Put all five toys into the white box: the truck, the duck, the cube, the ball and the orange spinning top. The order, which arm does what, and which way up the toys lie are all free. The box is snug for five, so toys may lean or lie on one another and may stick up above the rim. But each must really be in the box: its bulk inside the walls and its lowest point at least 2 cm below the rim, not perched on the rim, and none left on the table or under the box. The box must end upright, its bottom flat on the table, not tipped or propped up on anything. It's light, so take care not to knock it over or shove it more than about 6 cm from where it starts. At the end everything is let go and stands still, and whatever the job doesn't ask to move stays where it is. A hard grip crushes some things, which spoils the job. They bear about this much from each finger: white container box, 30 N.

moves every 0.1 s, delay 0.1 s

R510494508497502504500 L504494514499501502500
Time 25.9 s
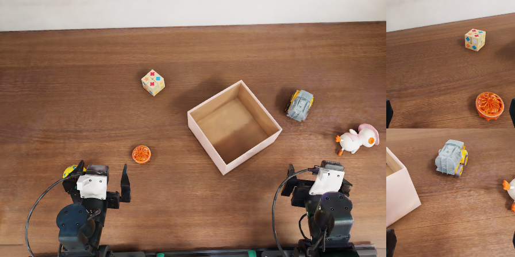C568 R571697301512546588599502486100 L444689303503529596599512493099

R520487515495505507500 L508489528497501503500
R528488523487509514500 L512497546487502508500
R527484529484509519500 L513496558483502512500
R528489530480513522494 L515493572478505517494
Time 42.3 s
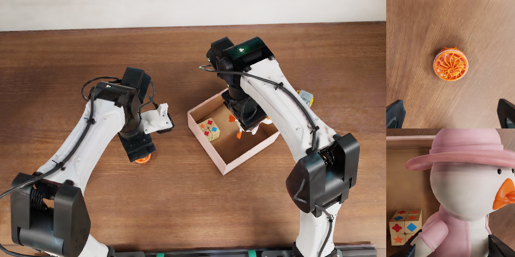C568 R532687328519598495550486415047 L462700319499600500543500410078

R500498500 L500501499
R501498500
R501498500
R501498500
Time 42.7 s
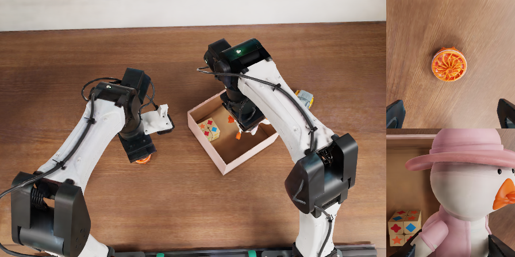C568 R532687328521598496551486415047 L462701318499600499543499410078

hold
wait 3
R497510498 L499511500
R494521497 L499522501
R494534495499500500490 L497536498
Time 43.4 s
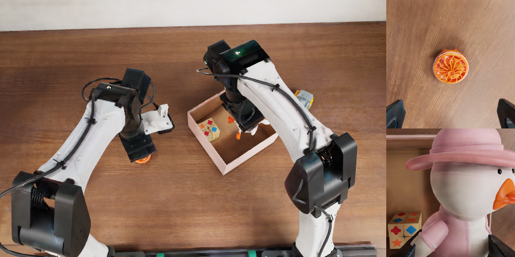C568 R532690328521598496551486415047 L462703319499600500543500410078

R497541496 L497544497498501500500
R500545496498501499490 L497542496
R501546496497501499490 L497538495
R501543497497500499490 L498529496
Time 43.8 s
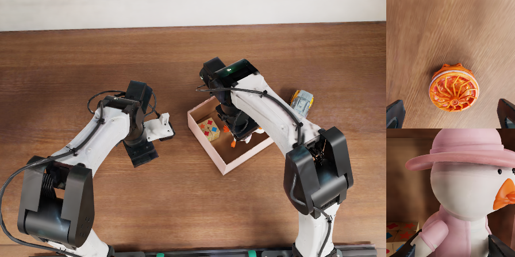C568 R530705328521598497551487415047 L461718319499600500543500410078

R501544497496500498490 L498524497
R502537496495500498490 L499513498
R502530496496500498490 L499506498
R501519497497500499490
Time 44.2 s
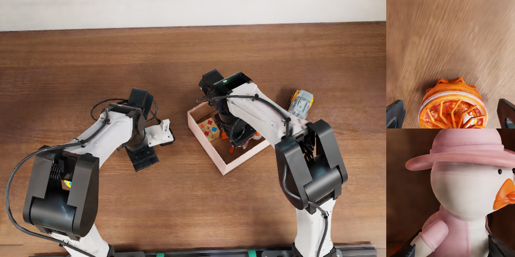C568 R530716328522598496551485415047 L461724319499600499542499409078

R501512498
R501509498
R501508498
R501508498
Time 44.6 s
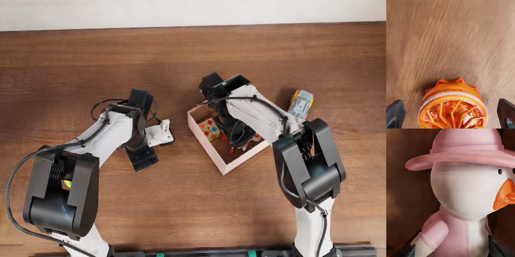C568 R531718327522598496551485415047 L461724319499600499542499409078

R501507499
R500505499
hold
hold
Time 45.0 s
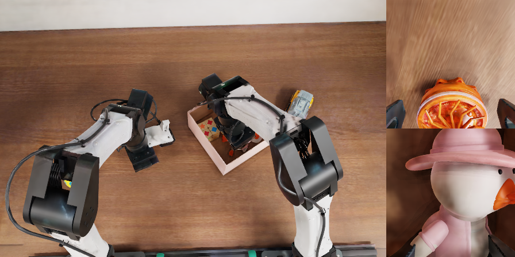C568 R531720327523597494551483416047 L461724319499600499542499409078

hold
R500500500500500500517 L500499500500500500460
R500500500500500500517 L500499500500500500460
R500499500500500500511 L500499500500500500481
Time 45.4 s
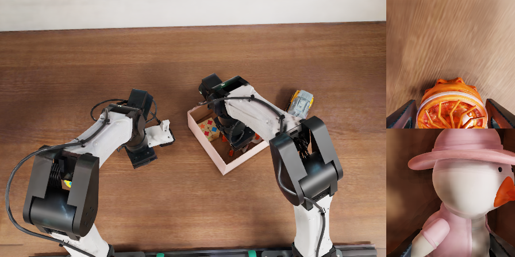C568 R531720327523597494551483416058 L461724318499600499542499409055

L500499500500500500488
R498478504502500502500 L507480507502500500488
R497457508504500503500 L514462513504500499488
R500437513505500504500 L524444521507499498490
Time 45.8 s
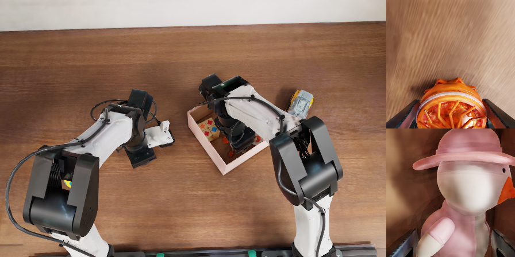C568 R531719326524597492551481416063 L461723317499600496542497409051

R502423519508500505500 L532432528511498497490
R517418526508494508500 L540428526511496496490
R533419533508488511500 L544428525509494496490
R553444543506481513500 L550427525509492495490
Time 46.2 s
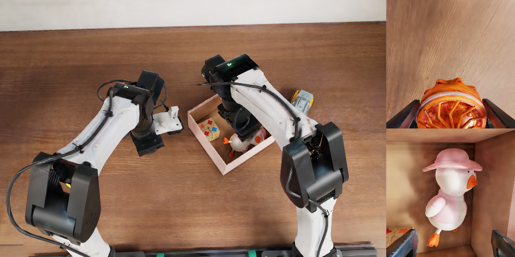C568 R534700330522597492552481417063 L469706322499600498541498409051

R562468547504474514500 L554429527510491494490
R564484544502470514509 L561454528508490494490
R561491542502467514509 L566475528506490495490
R551498537501469512509 L563494524503491496490
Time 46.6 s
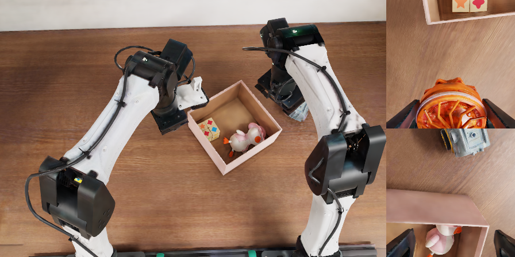C568 R557691343511599497566491426070 L486686330504600507545504411051

R545501531500472510505 L557503521503491497490
R532493525503479508500 L544496518504492497490
R524485522505484506500 L535487516506494496490
R514492514503489505500 L523496510504495498490
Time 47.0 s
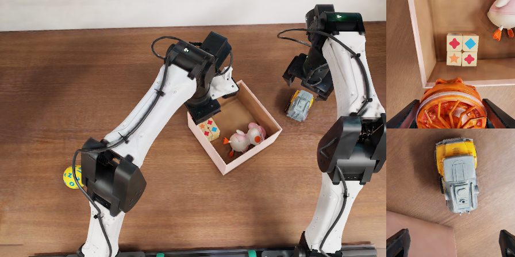C568 R573692352504600498581496441076 L504687336506599508549504413051

R510506508500493504500 L515510504500496501490
R505510503498495503500 L509513500498497502490
R503506501499497503500 L507508500
R501499501501498502500 L506498501
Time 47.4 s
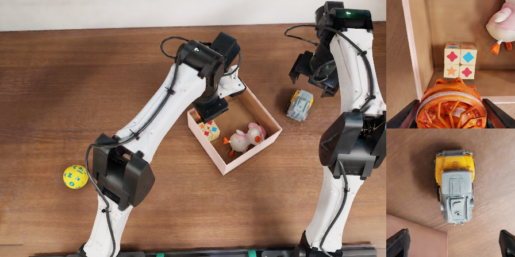C568 R576694354502600498585497447076 L507691337506600507551503414051

R501497500 L506494500
R502497500 L506494501
R502496500 L506494501
R501495500 L505495501
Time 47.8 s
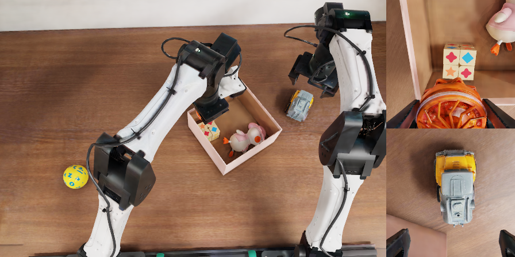C568 R576694354501600497585497448076 L507691337506600507552503415051

R501495500 L503496502
R500496500 L501497502
R500496500 L500498502
R500496500
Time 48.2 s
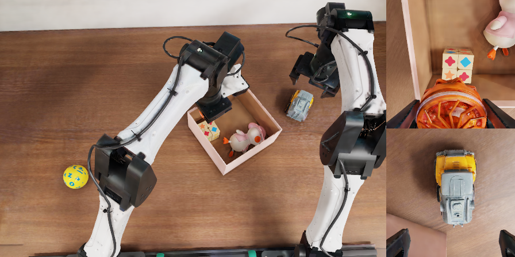C568 R577695354500600497585499448076 L509689337507599508553503415051

R500495500 L499502500
R500495500 L499502499
R501495500 L499502500
R501495500 L499502499
R500496500
R500497500 L499502499
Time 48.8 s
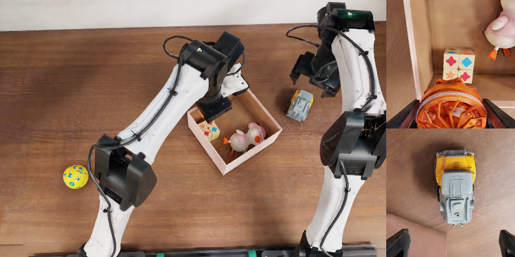C568 R577694354500600498585499448076 L509689337507599509553504415051

L499502499
L499502499
L499502499
L499502499
L499502499
L499502499
L499502499
L499502499
R500511500 L501511496498500501490
R501522499 L502521493497501502490
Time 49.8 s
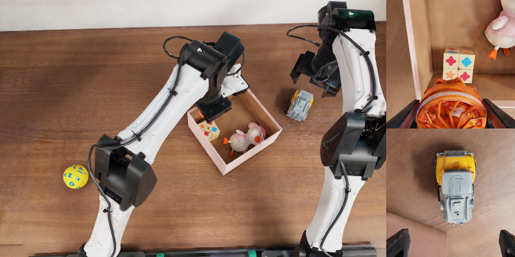C568 R577694354500600499585499448076 L509690337506599508553504415051

R501534497498499500500 L503531495496501504490
R501540495498498500500 L503535496495502504490
R502539495 L502535499496501504490
R502535494 L501534500496501504490
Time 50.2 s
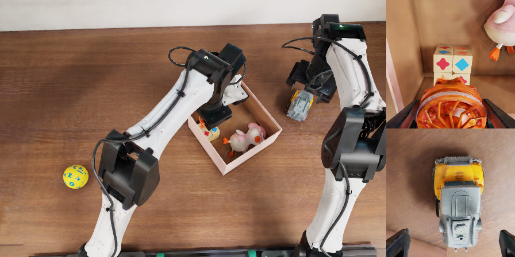C568 R577706354500600499586500448076 L509700335502600502552501414051

R503525495 L501526501497501503490
R502520496 L502520501
R502511498 L502511501
R501505498 L502505501
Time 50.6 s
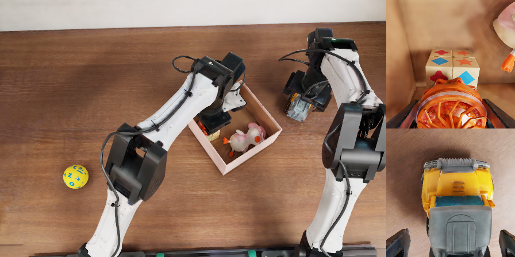C568 R577715353500600498586499449076 L508709335498600498552499414051

R501502500 L503501501
R502502500 L503501502
R501501500 L503501502
L503501502
L502501501
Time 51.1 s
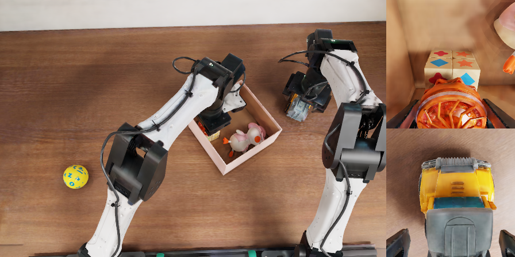C568 R577715353500600498586499449076 L509710335498600498551500414051

hold
hold
hold
hold
R500501500499500500461 L500500500500501501514
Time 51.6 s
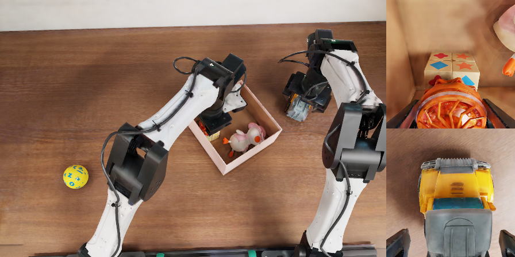C568 R577715353500600498586499449076 L509710335498600499551500414051

R501500500499500500461 L500500500500501501513
R501500500500500500482 L500499500500500500509
R500500501500500500490 L500497501
R496477502502500500490 L502480502
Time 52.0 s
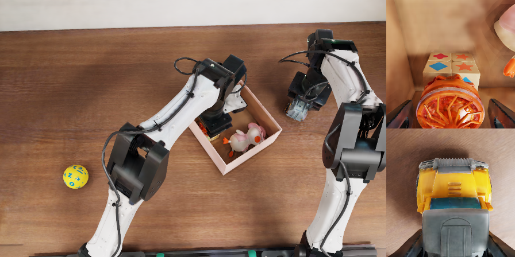C568 R577715353500600498586499449049 L509710335498600499551500414063

R492453505505500500490 L504464503501500499500
R485434508507500500490 L502441505506500496500
R480423510510501500490 L496427502508500494500
R468418506511507501490 L469446491506500495500
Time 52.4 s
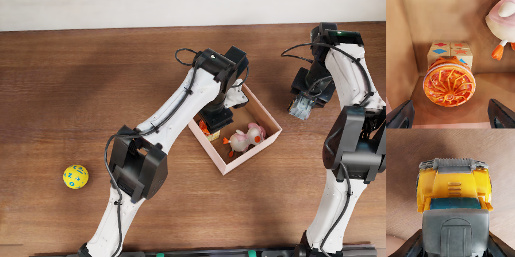C568 R577705351500600496586498450049 L508701334496600497550499414063

R458418503511513502490 L447462485506500495500
R445426500513520505490 L426475476504500497500
R435435499516525507490 L419484475503500498500
R426465495509527507490 L421489474502502498509
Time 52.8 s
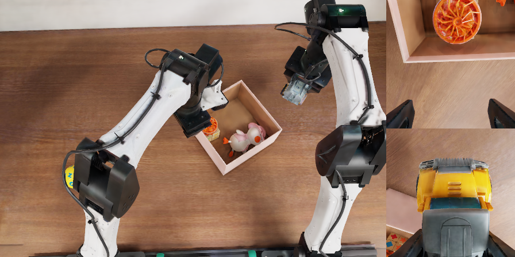C568 R564682351499600505581504442049 L491693328498600499551500414063

R422489494502528507490 L423491473502503499509
R428508492498526506490 L424491473503504499511
R436517493497524505490 L424491473503505499507
R449521494496519503490 L424492473503505499509
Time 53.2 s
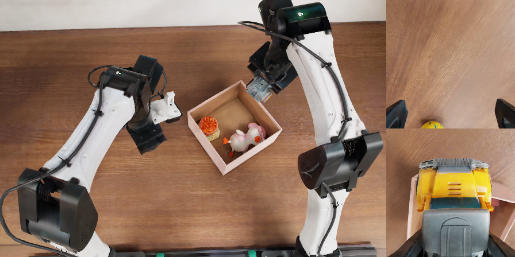C568 R541676349495599511568512427049 L464692319498600497553499415076

R457524494495515502490 L425493474504506499506
R472522496496510501490 L429497474504506499509
R484519498496507500490 L433500475503507500506
R492515498496505499490 L443504477503507500507
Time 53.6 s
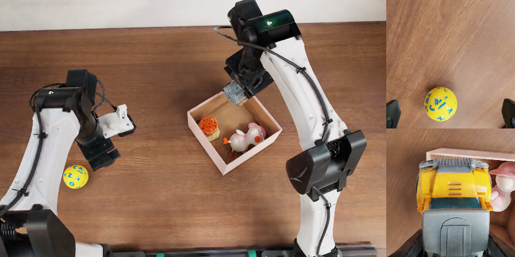C568 R529678348493599512558514420049 L438692311499600498554499416088

R494512499497503499490 L450508480503508500505
R494512500497502499490 L463506484503507500500
R494512499497502499490 L473503487504506500500
R494512499497501499490 L484504491502505500500
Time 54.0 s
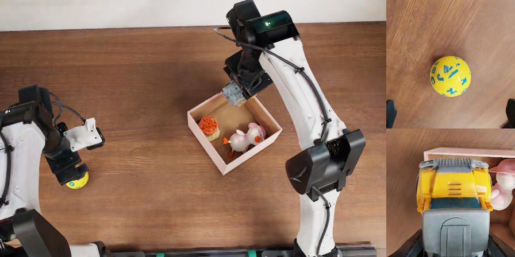C568 R528679348493599511556513418049 L421696305499600498552499414093

R496508499 L489507493500504499500
R498504500 L495504495
L497503496
L499502497
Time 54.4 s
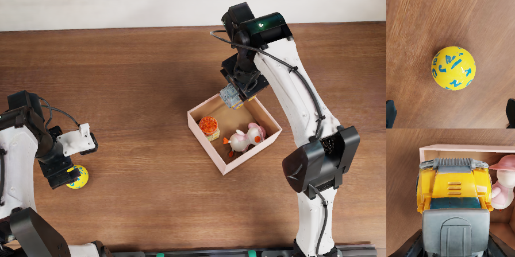C568 R527682347494599509555511417049 L418698304499600498548499412093

L499502497
L499502497
L499502497
L500500498
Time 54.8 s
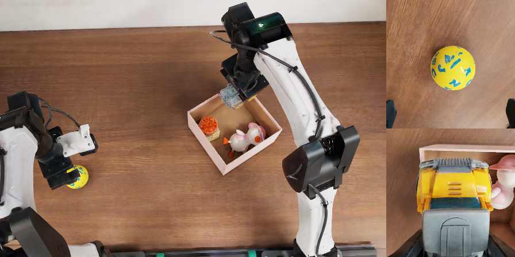C568 R527682347494599509555511417049 L418698304499600498547499412093

hold
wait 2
R498510498 L500509500
R496521496 L500520500
R498533492497501499490 L500531497
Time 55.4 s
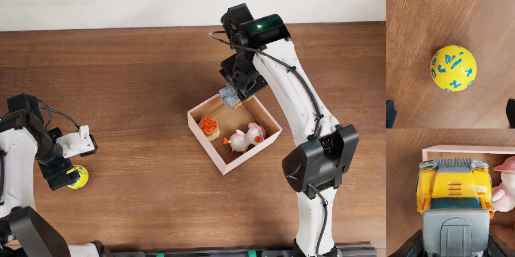C568 R526686348494599509555511417049 L417700304499600499548500412093

R500533492 L500538496
R501532495499502499490 L500539495
R502532495 L501537494497501498500
R501527497500502499490 L501529496498501498500
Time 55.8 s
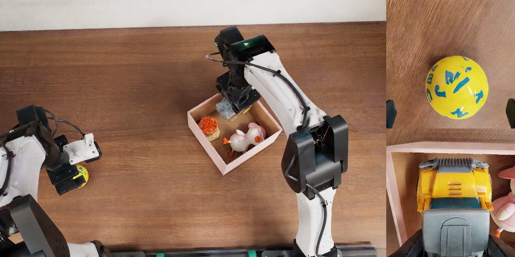C568 R525702347495600505555507417049 L416712303498600500548501412093

R502527496 L501523497
R502522497 L502514498
R503520497 L502507498
R503512497 L502503499
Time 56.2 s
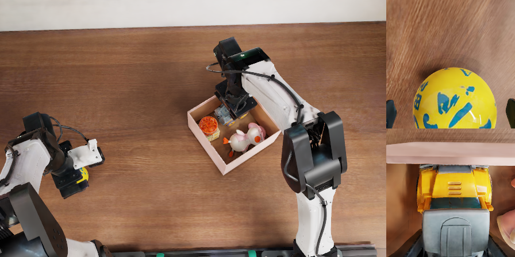C568 R525711347495600506554507416049 L416719302499600499548500412093

R503507497 L501502500
R503502498 L501502500
R502501499 L501502500
R502501499 L501502500
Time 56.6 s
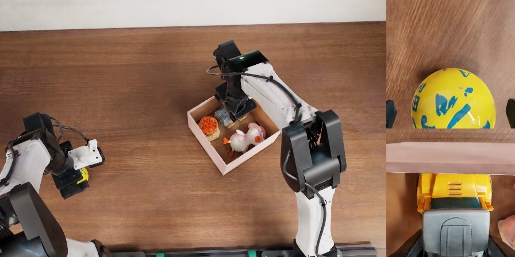C568 R525713347495600505554507416049 L416719302500600499548499412093

R502501499
R502501499
R502501498
R501501498
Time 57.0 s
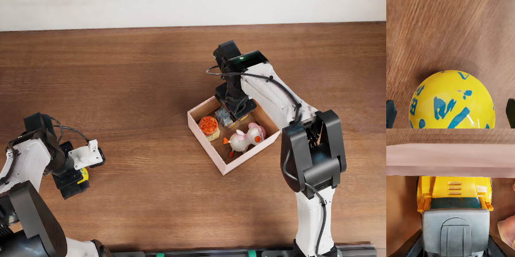C568 R526713347496600505554506416049 L417720302500600498548499412093

hold
hold
hold
R500499500499500500514 L500500500500500500460
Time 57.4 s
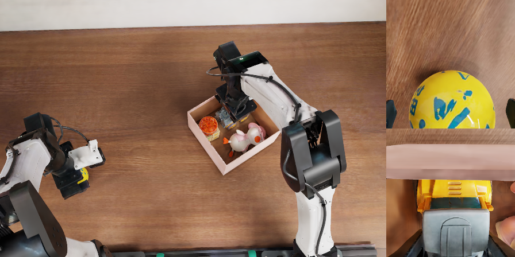C568 R526713346497600505554506416049 L417720302500600499548499412093

R500499500499500500513 L500499500500500500460
R500498501500500500508 L500499500500500500477
R499498502 L500499500500500500493
R499475503503500502500 L506482506502500501494
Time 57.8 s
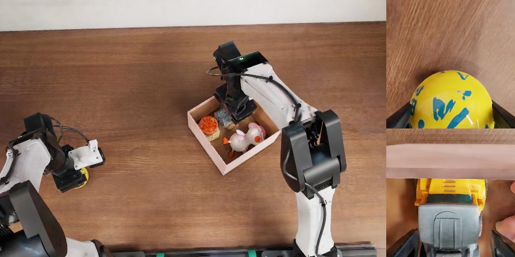C568 R526713346497600505554506416061 L417720302500600499548499412056

R499452505505500503500 L512465511504500502494
R504435503507500503500 L524449516506499502504
R509425500508501504500 L533439522508498503500
R527428486506504503500 L545436523508496501500
